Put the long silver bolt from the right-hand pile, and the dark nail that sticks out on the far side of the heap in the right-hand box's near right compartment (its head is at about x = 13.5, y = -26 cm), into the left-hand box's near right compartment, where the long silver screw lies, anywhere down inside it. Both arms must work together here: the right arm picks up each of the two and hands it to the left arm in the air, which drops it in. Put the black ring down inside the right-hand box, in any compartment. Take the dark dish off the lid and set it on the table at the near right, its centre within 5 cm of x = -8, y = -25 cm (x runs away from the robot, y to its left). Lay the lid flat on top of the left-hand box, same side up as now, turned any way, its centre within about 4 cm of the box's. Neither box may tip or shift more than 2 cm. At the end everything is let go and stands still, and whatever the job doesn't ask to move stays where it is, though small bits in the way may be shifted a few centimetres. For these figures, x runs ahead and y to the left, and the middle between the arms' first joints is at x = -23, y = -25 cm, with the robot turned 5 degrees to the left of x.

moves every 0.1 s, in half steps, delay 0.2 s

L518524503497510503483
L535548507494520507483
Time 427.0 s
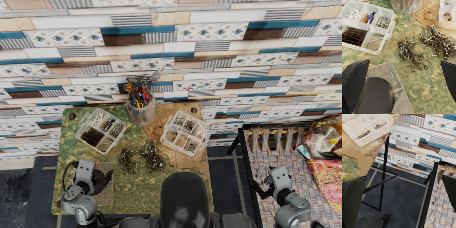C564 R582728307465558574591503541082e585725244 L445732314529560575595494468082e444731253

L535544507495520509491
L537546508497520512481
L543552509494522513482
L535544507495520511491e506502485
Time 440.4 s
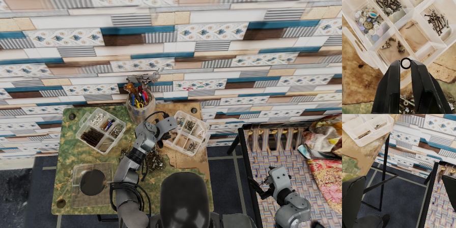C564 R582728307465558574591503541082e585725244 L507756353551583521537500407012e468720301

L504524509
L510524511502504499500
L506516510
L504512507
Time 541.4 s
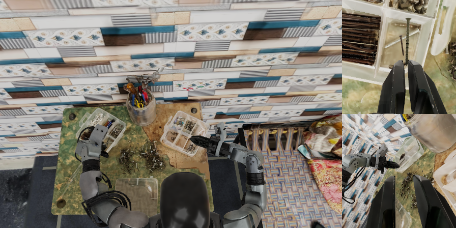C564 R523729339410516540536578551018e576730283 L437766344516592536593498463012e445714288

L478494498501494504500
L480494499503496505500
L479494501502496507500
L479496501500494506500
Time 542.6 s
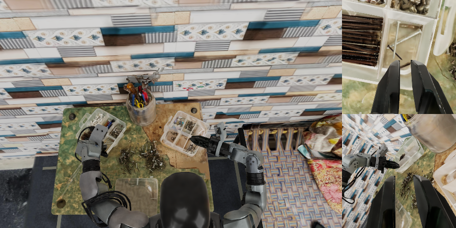C564 R523729339410516540536578551018e576730283 L437766344516592536593498462012e445714288

L477494500502494507500
L477494500502494507500
L477494500502494507500
L477494500501494504500
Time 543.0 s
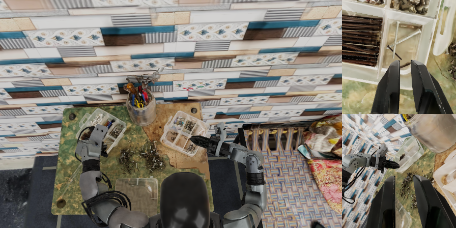C564 R523729339410516540536578551018e576730283 L437766344517592536593498462012e445714288

L478494498501494504500
L480496499501494504500
L485494502503496505500
L483494502503496505500
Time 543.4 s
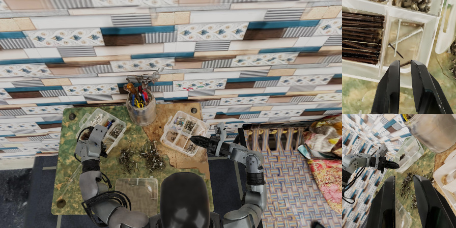C564 R523729339410516540536578551018e576730283 L436766343516592535593498463012e445714288

L483494502503498505500
L483494502503496505500
L483494502503496505500
L484494500501496504500
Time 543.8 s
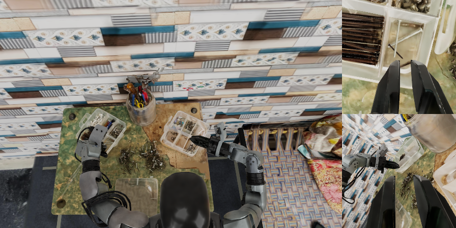C564 R523729339410516540536578551018e576730283 L437766343516592536593498463012e445714288

L483494502
L483494502501496504500
L481494501503496505500
L485494502503498505500
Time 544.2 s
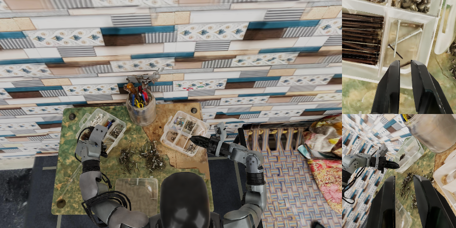C564 R523729339410516540536578551018e576730283 L436766343516592536593498464012e445714288

L485494502
L485492502503496505500
L485492502503496505500
L483494502501496504500
